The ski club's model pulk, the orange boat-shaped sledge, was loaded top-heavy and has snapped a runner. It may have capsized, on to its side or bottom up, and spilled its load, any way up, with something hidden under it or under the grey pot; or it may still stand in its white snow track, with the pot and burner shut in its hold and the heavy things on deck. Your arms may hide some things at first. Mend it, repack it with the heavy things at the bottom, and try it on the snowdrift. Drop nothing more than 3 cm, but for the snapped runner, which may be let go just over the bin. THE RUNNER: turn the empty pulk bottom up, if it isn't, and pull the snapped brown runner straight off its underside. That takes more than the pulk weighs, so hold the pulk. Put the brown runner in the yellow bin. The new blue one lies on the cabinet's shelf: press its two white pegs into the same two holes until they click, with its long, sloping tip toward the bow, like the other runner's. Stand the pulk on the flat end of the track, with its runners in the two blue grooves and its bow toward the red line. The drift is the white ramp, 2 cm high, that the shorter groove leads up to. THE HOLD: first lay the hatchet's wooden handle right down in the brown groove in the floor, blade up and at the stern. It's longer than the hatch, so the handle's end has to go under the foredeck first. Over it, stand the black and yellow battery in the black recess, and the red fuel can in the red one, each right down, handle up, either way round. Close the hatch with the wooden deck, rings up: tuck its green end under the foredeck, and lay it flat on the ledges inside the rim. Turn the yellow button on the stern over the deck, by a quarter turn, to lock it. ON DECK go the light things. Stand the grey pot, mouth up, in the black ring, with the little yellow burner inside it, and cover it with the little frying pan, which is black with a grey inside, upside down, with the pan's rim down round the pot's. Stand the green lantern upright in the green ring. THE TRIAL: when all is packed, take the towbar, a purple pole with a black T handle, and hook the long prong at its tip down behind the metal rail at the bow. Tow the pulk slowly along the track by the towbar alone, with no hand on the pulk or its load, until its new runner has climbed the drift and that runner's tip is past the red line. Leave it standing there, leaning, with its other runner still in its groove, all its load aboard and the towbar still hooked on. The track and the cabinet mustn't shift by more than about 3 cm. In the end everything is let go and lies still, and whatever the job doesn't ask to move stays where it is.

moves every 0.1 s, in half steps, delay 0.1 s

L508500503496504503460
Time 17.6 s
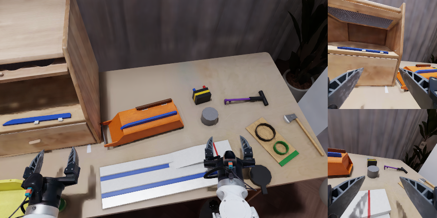C557 R551682338508522597598481497086e552655198 L423669322497512599599487505087e447653182

L517502506493510507460
L535498514488518513460
L546498520482524516473
L552492522482528518486
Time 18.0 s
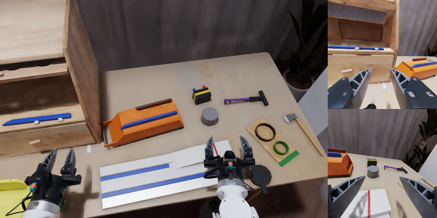C557 R551682338508522597598481497086e552655198 L431671324509525596600496492029e439653185

L552494520482528518500
L552496520479528520500
L552496522479528520500
L552494522482528518500
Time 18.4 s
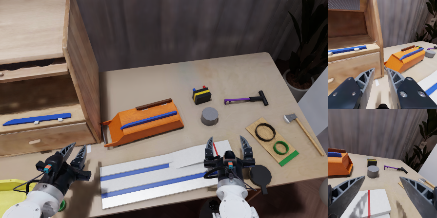C557 R551682338508522597598481497086e552655198 L440672328522541589596505474027e428654192

L552496522482528518500
L552496522481528520500
L550498522479528520500
L550500522479528520500
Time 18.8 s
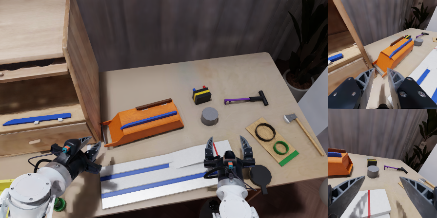C557 R551682338508522597598481497086e552655198 L452673332533560573586512451027e414653210

L550498522481528520500
L550500522480528518500
L548500522479528520500
L545500524479528520500
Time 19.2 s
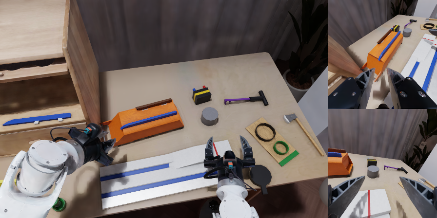C557 R551682338508522597598481497086e552655198 L464673335540573556572512432027e402641233

L540504521479526524500e416338647
L536508522477528527500e460346648
L531508526476528529500e499364641
L531504530479528528500e531386625
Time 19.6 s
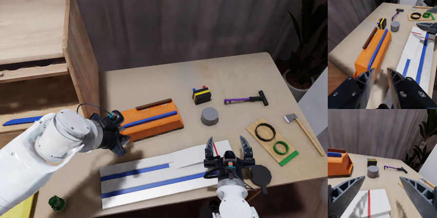C557 R551682338508522597598481497086e552655198 L472674338538585537557510419027e396621256

L537502527479528524500
L537502527479526522500
L539502527481524522500
L524500537488516517500
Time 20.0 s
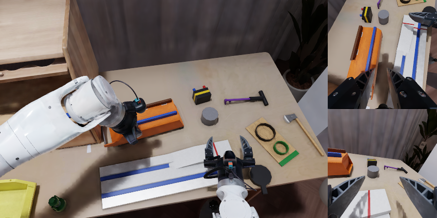C557 R551682338508522597598481497086e552655198 L482675342529595515538503407027e406604276

L509500541493510509500e557446543
L499500538495506505500e546454532
L498498532497504508500
L497500524
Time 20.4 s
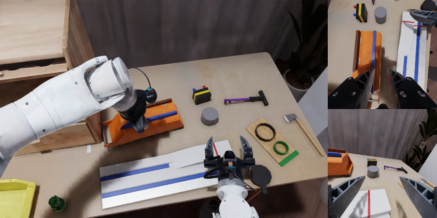C557 R551682338508522597598481497086e552655198 L484675348525596508532500405027e417596284

L498500520
L494500517
L498498518
L498498518e515482508
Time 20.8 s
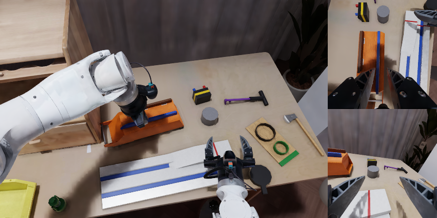C557 R551682338508522597598481497086e552655198 L484675352525596508532499405027e421594286

L498500516e515480508
L493500511
L495500505
hold
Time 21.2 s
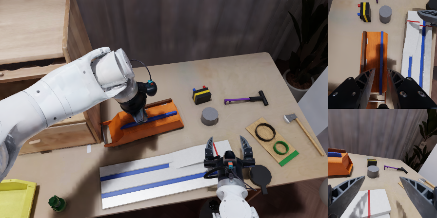C557 R551682338508522597598481497086e552655198 L483675354524597508532500405027e423592287

hold
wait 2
L504512502500502500500
L508524503
L506528501498504500500
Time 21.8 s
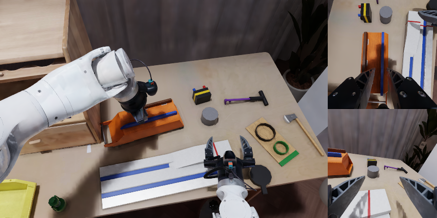C557 R551682338508522597598481497086e552655198 L484677354525597508531500405027e424593287

L504524502
L502518502
L502518500
L502518500
